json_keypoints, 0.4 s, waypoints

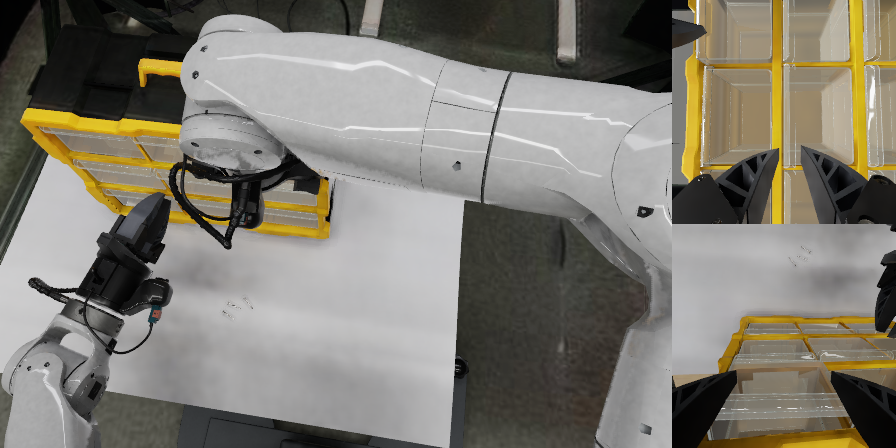R 402 106 282, 20 11 -97, -7 99 10, 80. L 378 262 195, 98 -22 0, 0 0 -100, 29. Camera 125 -34 844, 37 6 -93, 17 -99 0
{"right": {"points": [377.9, 92.5, 399.1, 405.4, 56.1, 277.4, 398.5, 155.4, 287.2]}, "left": {"points": [260.6, 287.4, 194.9, 377.9, 261.5, 170.7, 377.8, 261.6, 219.5]}}

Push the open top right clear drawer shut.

{"right": {"points": [397.3, 92.7, 398.2, 424.7, 56.5, 276.4, 418.5, 155.8, 286.6]}, "left": {"points": [260.6, 287.6, 194.9, 377.8, 261.6, 171.0, 377.8, 261.7, 219.4]}}
